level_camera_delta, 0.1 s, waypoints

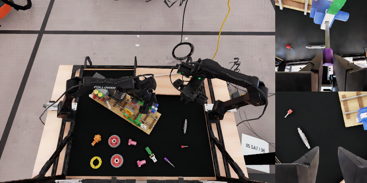R 240 823 319, -24 90 -37, -74 7 66, 24. L 92 896 326, 60 78 -19, 31 0 95, 12. Camera 1043, -1 91 41, 100 1 0

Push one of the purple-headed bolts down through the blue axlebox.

R499500500500499499499 L500506500500501500488
